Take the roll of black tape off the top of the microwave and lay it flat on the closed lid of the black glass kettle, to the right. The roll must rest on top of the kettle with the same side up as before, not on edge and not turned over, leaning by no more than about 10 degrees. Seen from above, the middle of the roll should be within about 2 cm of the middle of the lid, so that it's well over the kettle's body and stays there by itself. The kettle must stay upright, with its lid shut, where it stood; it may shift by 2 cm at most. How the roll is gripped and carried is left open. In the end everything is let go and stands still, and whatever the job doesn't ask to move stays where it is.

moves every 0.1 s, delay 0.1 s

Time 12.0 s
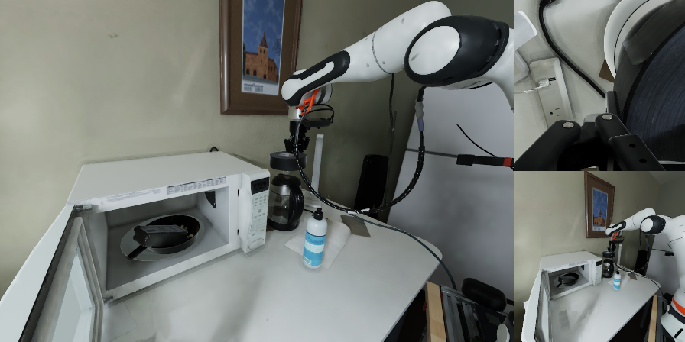C517 R546548465503600500422503437043e595468355

R501523499500498504490
R501520498499498503490
R500517498499498503490
R500512498499498503490
R500511499500498504490
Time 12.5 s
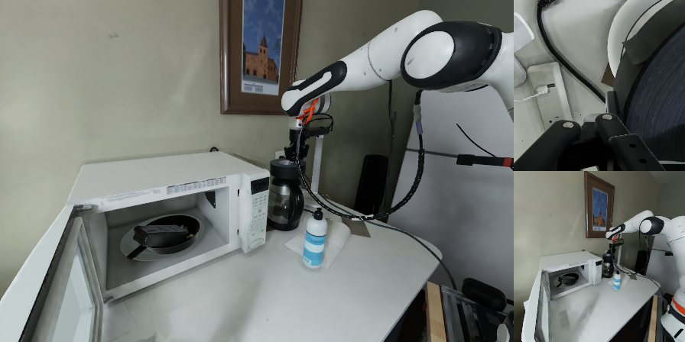C517 R546555465503600500423503437043e594469356

R500510499500498504490
R500511498499498504490
R500512498499498503490
R500512498499498503490
R500510499499498503490
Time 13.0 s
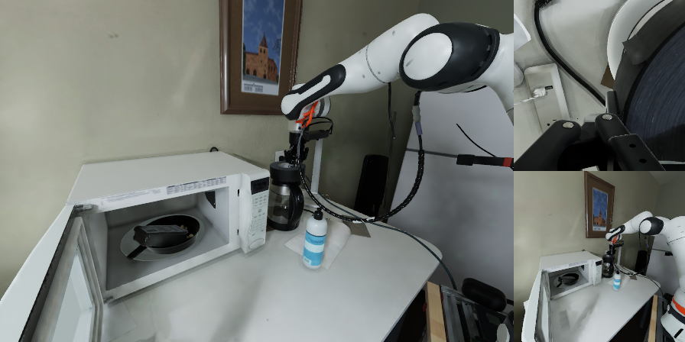C517 R546559465503600500423502437043e594470357

R500507498499498503490
R501506498499498503490
R501506498499498503490
R501506498499498503490
R501506498499498503490
R501505497
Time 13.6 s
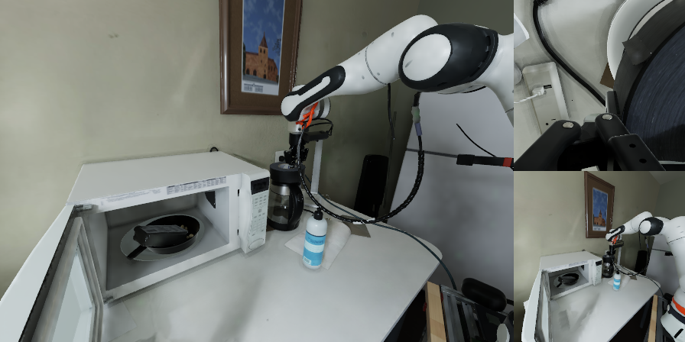C517 R546560465502600500423502436043e594470357

R502504497
R502504496
R502503496
R502503495
R502503495
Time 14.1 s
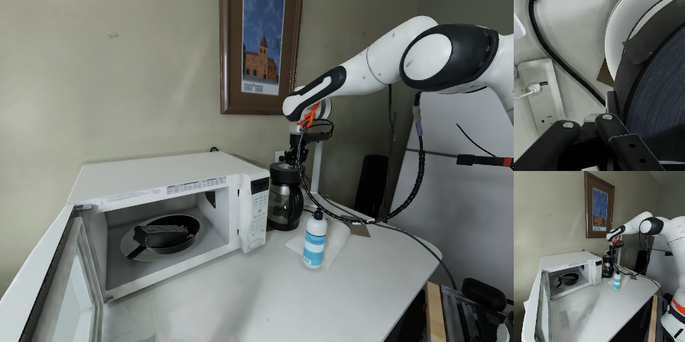C517 R546560466500600500424500435043e595470357

R501503496
R501503496
R501503497
R501502498
R501502498
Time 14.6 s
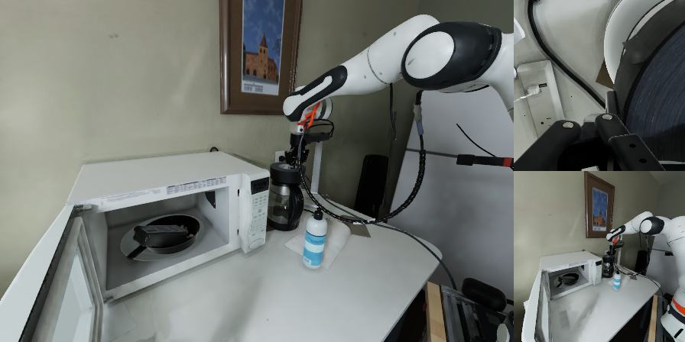C517 R546561465499600500424500435043e595469357

R501502498
R501502499
R501502499
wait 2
R500501499500500499540
R500500499500500499540
R500500500500500499540
R499496503501501500537
